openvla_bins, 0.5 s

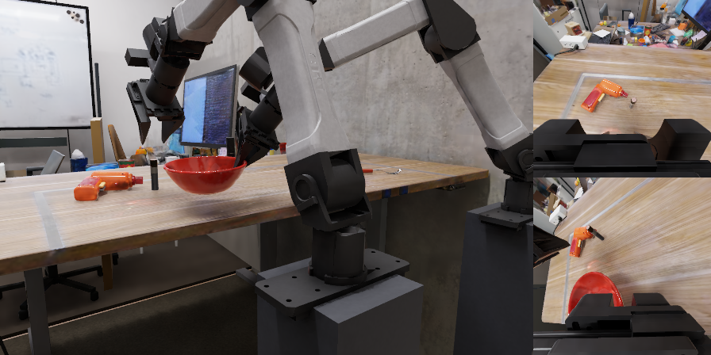R -58 -20 792, -58 67 47, 80 38 46, 4. L -246 -85 842, -48 54 69, 77 -12 63, 45. Camera 202, 0 -98 -18

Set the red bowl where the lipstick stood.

104 142 93 129 128 128 0 108 112 95 125 114 123 160
